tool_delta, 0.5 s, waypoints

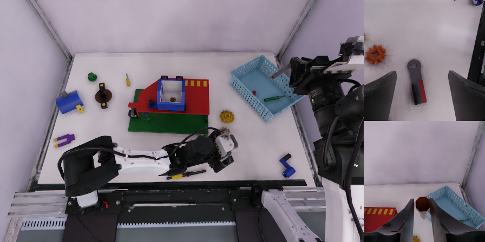R 288 361 353, -4 -9 99, 100 1 4, 20. L 170 729 253, 87 37 33, 35 2 -94, 68. Camera 837, 1 88 47, 100 -1 0

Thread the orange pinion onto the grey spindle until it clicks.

R497504496498499498480 L478432535516510494501
